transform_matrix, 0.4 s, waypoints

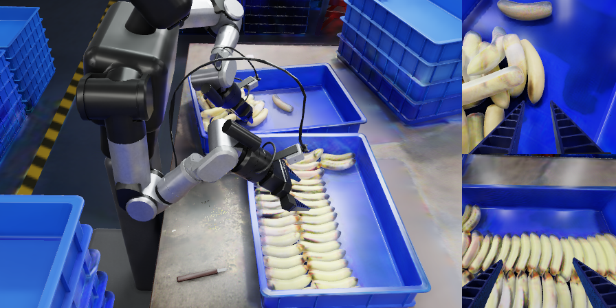R 440 -225 154, 80 10 -59, 13 -99 0, 103. L 307 234 49, 46 39 -80, 64 -77 0, 39. Camera 243 -1012 1001, 0 74 -67, 100 1 2
right matrix: 0.586 0.127 0.801 0.440 0.076 -0.992 0.102 -0.225 0.807 0.001 -0.590 0.154; gripper: 0.103
left matrix: 0.609 0.644 0.463 0.307 0.514 -0.765 0.388 0.234 0.604 0.002 -0.797 0.049; gripper: 0.039

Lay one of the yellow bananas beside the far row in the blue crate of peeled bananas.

left matrix: 0.608 0.643 0.465 0.316 0.514 -0.766 0.387 0.239 0.605 0.003 -0.796 0.023
